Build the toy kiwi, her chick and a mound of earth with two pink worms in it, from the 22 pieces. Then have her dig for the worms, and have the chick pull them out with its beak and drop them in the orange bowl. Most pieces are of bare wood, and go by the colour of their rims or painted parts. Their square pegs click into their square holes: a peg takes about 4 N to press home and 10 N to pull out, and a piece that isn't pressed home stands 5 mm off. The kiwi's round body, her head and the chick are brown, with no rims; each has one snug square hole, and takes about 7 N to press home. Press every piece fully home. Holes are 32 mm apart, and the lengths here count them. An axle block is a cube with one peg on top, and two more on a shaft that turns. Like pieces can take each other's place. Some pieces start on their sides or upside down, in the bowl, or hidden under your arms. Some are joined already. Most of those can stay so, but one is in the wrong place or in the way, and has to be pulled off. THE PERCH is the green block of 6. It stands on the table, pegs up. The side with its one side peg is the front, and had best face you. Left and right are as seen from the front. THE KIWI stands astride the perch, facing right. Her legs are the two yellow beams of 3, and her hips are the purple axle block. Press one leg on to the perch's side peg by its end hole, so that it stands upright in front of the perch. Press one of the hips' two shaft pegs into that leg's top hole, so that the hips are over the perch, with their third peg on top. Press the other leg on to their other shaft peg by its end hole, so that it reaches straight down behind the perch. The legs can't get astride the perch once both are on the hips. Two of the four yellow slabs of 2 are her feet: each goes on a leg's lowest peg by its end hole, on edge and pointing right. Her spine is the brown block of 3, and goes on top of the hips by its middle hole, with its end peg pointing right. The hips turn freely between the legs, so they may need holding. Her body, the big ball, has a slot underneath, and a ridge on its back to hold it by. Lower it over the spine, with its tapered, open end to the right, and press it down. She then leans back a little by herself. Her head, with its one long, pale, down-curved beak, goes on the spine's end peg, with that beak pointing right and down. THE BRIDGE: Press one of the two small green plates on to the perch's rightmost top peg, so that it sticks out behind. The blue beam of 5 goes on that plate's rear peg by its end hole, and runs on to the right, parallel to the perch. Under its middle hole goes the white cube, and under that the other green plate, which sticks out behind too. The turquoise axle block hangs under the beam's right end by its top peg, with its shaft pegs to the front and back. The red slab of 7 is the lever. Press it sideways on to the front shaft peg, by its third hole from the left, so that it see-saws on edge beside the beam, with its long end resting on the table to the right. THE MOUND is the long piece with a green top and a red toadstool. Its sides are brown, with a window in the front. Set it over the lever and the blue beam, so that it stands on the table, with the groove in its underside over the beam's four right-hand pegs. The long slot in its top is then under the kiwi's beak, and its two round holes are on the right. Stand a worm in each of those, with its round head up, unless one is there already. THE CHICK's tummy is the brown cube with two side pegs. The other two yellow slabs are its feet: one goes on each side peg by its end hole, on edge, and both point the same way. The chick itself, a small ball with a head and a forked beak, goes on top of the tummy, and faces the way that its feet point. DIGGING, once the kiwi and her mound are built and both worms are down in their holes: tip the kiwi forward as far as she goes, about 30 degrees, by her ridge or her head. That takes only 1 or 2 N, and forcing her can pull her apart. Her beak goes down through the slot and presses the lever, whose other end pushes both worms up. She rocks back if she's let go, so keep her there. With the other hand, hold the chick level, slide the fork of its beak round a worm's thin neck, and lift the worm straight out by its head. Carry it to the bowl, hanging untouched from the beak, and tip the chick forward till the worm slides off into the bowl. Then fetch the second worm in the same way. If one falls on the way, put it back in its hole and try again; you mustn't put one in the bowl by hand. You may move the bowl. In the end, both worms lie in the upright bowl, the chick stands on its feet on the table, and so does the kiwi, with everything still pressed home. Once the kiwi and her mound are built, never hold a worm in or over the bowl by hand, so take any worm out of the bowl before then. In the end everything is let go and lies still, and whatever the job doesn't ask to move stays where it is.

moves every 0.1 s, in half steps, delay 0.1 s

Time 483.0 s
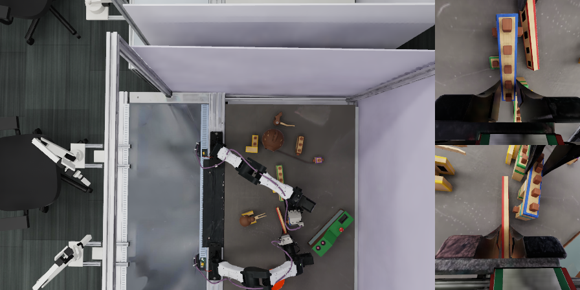C588 R576998150483550585593479531015 L583993184503587451400499491031

R514486498
R512488498
R508492498
R508492498
